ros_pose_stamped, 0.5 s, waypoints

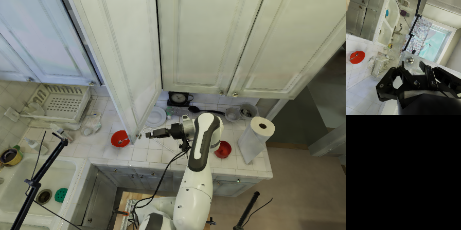R 286 84 524, -20 96 -17, -37 9 92, 52. Camera -102 -74 1291, 56 6 -82, 11 -99 0
pose: {position: {x: 0.2864, y: 0.0842, z: 0.5235}, orientation: {x: -0.211, y: 0.736, z: 0.642, w: 0.048}}
gripper: {position: 0.0519}

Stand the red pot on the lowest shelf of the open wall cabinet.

pose: {position: {x: 0.3840, y: 0.0122, z: 0.4079}, orientation: {x: -0.047, y: 0.837, z: 0.504, w: 0.206}}
gripper: {position: 0.0516}
